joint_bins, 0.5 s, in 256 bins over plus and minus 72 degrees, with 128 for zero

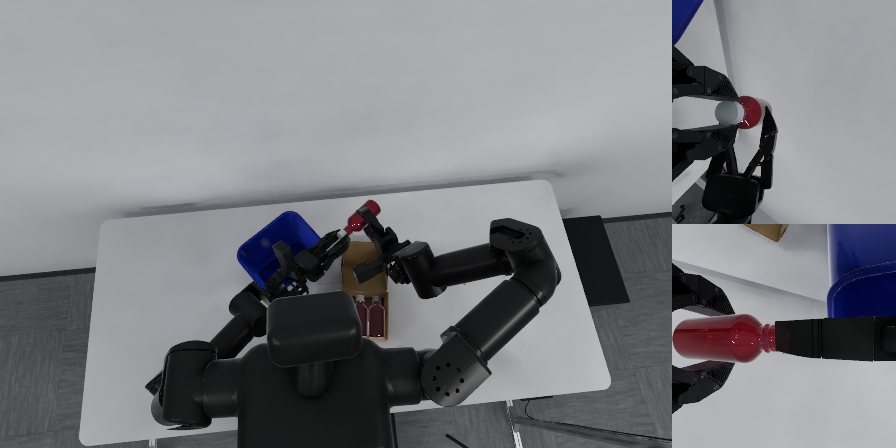R joints -103 -54 147 -133 -15 45 -34, 464 -147 307, 81 39 -43, 39 19 90, 50. L joints 3 28 -40 -115 45 8 1, 400 -82 317, 65 -75 -14, -61 -62 50, 30. Camera -10 -43 1512, 35 -2 -94, -6 -100 0

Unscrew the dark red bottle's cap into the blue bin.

127 128 128 128 128 127 128 20 128 128 128 128 128 128 128 0
